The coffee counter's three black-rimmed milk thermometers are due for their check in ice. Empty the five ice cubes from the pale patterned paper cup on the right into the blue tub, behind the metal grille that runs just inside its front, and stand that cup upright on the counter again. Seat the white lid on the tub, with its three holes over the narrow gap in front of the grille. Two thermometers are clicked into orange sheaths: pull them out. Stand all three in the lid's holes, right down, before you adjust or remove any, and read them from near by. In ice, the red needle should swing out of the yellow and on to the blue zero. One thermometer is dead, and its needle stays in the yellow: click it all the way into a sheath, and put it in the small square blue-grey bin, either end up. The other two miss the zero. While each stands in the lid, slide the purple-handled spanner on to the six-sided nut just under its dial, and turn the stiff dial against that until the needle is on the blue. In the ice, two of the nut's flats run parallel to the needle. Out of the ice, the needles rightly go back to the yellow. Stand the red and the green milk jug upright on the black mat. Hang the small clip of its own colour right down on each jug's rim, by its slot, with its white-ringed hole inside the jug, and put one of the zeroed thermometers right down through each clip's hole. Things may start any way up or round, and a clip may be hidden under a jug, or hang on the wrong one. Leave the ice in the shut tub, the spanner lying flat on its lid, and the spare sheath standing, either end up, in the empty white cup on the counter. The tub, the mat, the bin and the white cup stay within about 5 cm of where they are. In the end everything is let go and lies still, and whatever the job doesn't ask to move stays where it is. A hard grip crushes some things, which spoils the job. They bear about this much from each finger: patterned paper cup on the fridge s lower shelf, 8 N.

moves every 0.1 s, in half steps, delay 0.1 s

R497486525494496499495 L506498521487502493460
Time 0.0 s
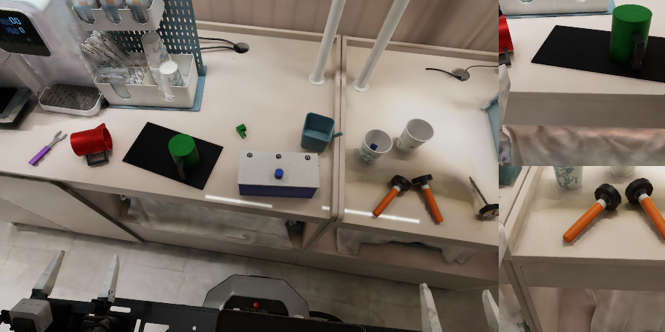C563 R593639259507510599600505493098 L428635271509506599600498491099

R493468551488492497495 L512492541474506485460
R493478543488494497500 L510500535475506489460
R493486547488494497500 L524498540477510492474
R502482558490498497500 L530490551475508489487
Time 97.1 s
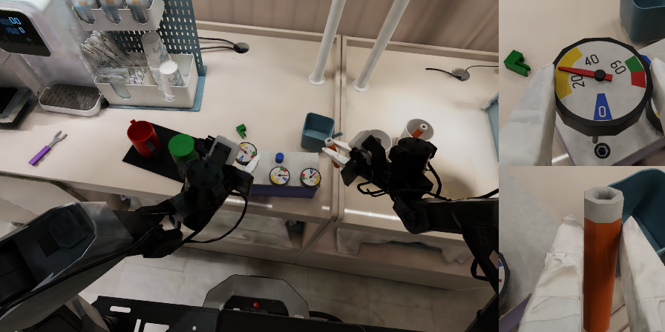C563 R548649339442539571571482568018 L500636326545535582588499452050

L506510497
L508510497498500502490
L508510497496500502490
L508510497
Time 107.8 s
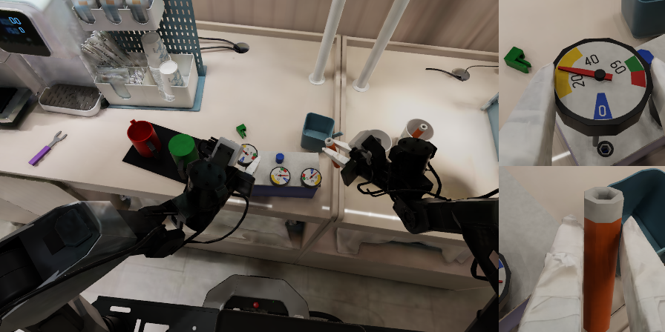C563 R548649339442539571571482568018 L501637326545536582588501452050

L510514495
L509514493
L507508493
L506502497
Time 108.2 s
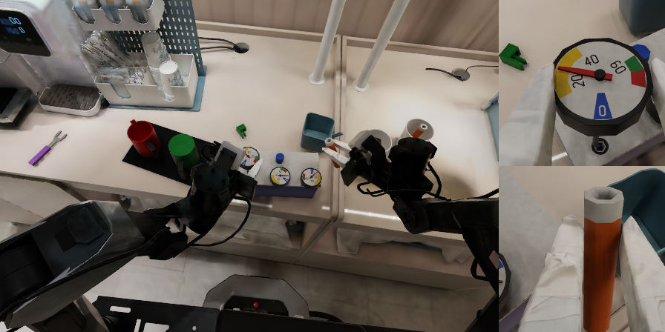C563 R548649339442539571571482568018 L502640325545536582588501452050

L504506500
L502512498
L502514498
L498510498
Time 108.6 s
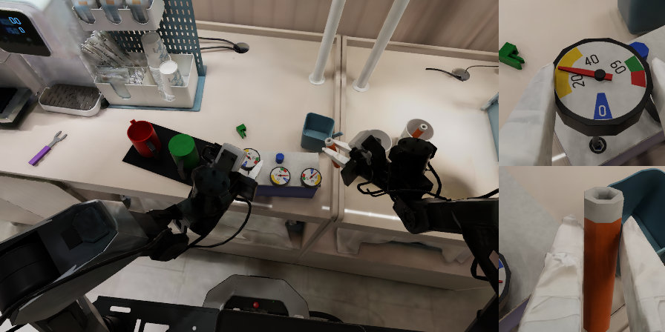C563 R548649339442539571571482568018 L502641325545536582588501452050

L494508501
L498508496
L501510492
L507508493
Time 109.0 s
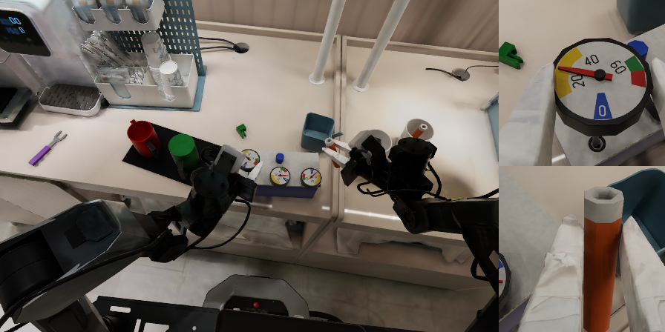C563 R548649339442539571571482568018 L502641325545535582588500452050

L510508499
L508508503
L507506507
L501504508
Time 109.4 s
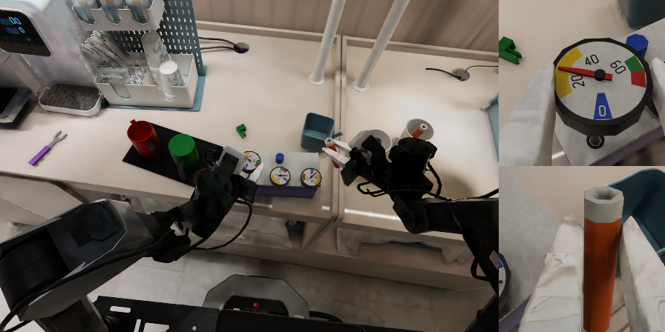C563 R548649339442539571571482568018 L503643325545536582588501452050

L497504508
L492502505
L490500501
L496502496
